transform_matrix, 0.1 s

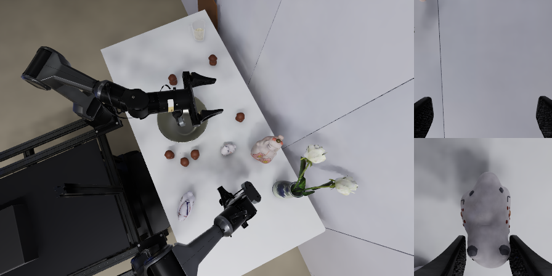R 331 -252 88, -10 0 -99, 17 -99 -1, 36. L 408 65 375, 95 -20 -23, 21 98 1, 87. Camera 279 -163 953, 10 21 -97, 91 -41 0
right matrix: 0.981 0.167 -0.102 0.331 0.168 -0.986 -0.005 -0.252 -0.101 -0.012 -0.995 0.088; gripper: 0.036
left matrix: -0.218 0.212 0.953 0.408 0.055 0.977 -0.205 0.065 -0.974 0.008 -0.225 0.375; gripper: 0.087

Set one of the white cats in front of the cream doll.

right matrix: 0.995 0.081 -0.059 0.351 0.081 -0.997 0.000 -0.216 -0.059 -0.005 -0.998 0.077; gripper: 0.000
left matrix: -0.217 0.211 0.953 0.408 0.053 0.977 -0.205 0.065 -0.975 0.006 -0.224 0.376; gripper: 0.088
